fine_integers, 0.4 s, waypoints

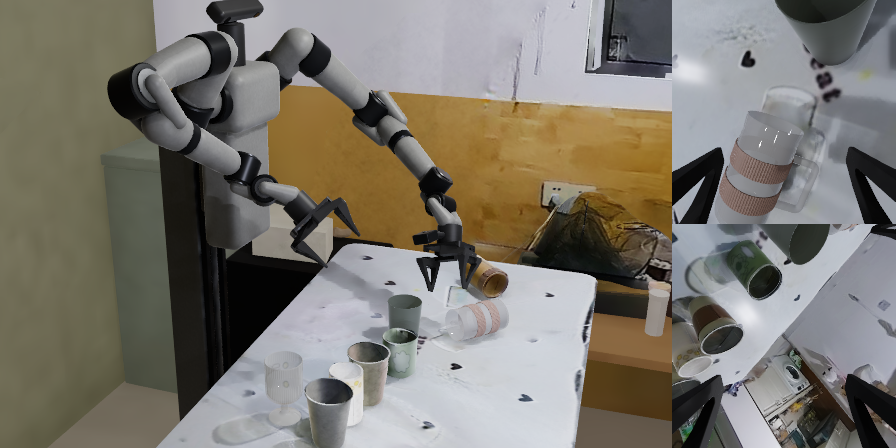R 371 -171 259, 75 5 -66, 47 67 58, 89. L 532 55 114, 17 -54 -82, -91 24 -34, 89. Base. Camera 998 -1533 857, -40 85 -34, 91 42 0
37122,-17062,25882,9342,21542,4834,8876,53204,5452,11435,16284,-23220,8422,8914,0,0,0

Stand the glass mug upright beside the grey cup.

36337,-18526,25870,11875,22024,4056,8970,55195,6376,11168,15981,-26263,6487,8968,0,0,-3
